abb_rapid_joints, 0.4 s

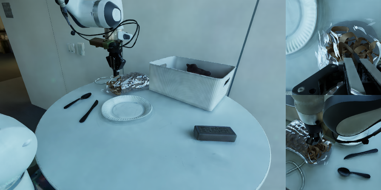R joints 3 4 4 -112 -2 116 26, 573 65 110, 0 0 -100, 33 94 0, 10. Camera -59 -349 354, 83 34 -44, 39 -92 3
MoveAbsJ [2.9,4.4,3.8,-111.6,-1.8,116.3,26.3], vmax, fine, tool0;
g_MoveTo 10.1;

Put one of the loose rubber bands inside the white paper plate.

MoveAbsJ [-0.2,-1.6,2.5,-120.8,-1.4,119.5,19.0], vmax, fine, tool0;
g_MoveTo 0.5;
